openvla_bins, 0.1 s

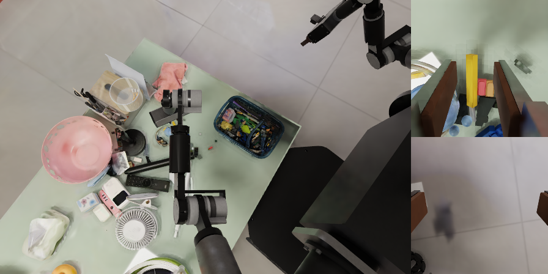R 413 -397 1136, -22 9 97, 67 -71 22, 74. L -130 -69 1163, -4 16 99, 90 -41 11, 23. Camera 1146, 0 -27 -96

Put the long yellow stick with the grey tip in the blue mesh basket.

128 128 128 128 128 128 255 128 130 133 128 128 128 79
